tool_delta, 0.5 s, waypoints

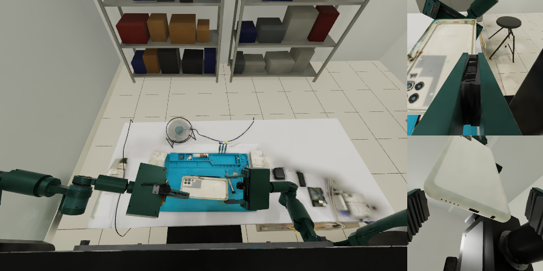R 86 603 172, -93 -34 -14, -5 50 -86, 80. L -66 575 143, 92 39 -5, -5 0 -100, 1. Base. Camera 847, 0 83 56, 100 1 0

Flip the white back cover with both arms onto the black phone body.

R506498515501500500500 L500500500500500500499 B500500500
